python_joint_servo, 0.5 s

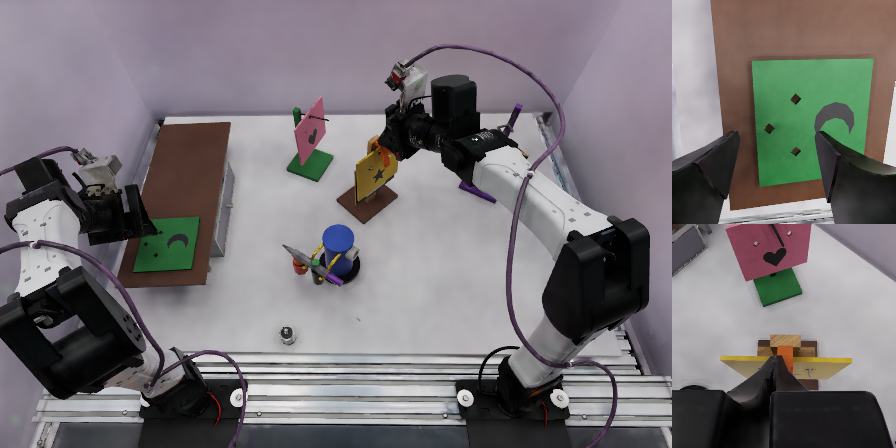R joints 21 97 84 -11 -21 -9, 448 -68 248, 66 65 -39, 70 -72 -1, 0. L joints 35 83 68 -47 26 22, 296 437 146, 59 -12 -80, 6 -98 19, 64. Camera -133 7 827, 54 2 -84, 1 -100 -3
right.servo_j([0.371, 1.690, 1.460, -0.199, -0.369, -0.154])
right.gripper.move(0.000)
left.servo_j([0.610, 1.445, 1.182, -0.828, 0.453, 0.382])
left.gripper.move(0.064)

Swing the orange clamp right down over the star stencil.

right.servo_j([0.350, 1.627, 1.303, -0.042, -0.368, -0.136])
left.servo_j([0.612, 1.466, 1.133, -0.789, 0.476, 0.392])
